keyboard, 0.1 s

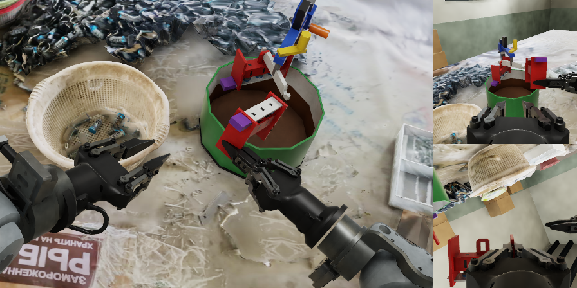R 106 621 429, -75 -4 67, -61 -37 -70, 5. L 3 605 397, 62 39 68, 73 3 -68, 31. Camera 851, 12 82 56, 99 -14 0

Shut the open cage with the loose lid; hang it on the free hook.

R> x5
